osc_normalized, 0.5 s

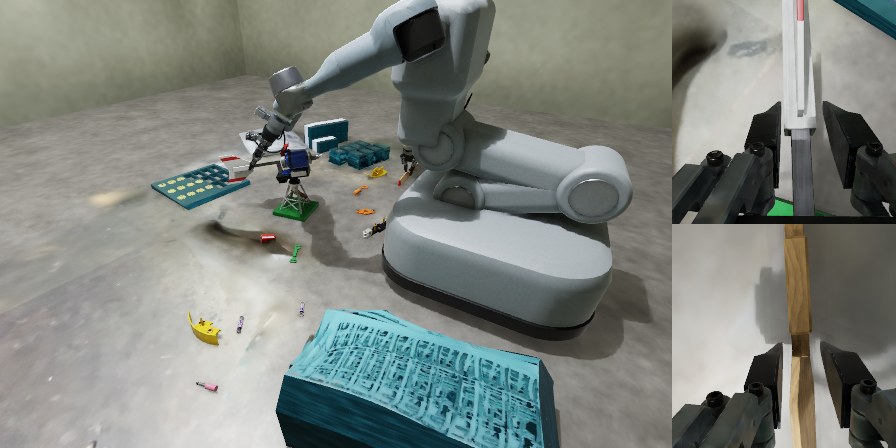R 206 -565 23, 0 -24 -97, -100 2 0, 25. L 671 92 200, 50 24 -83, 43 -90 1, 26. Camera -277 1069 770, 41 -73 -54, -87 -49 1

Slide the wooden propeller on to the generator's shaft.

[0.003, 0.000, -0.005, 0.012, -0.003, 0.007, 1.00, 0.000, 0.000, 0.000, 0.000, 0.000, 0.000, 0.48]
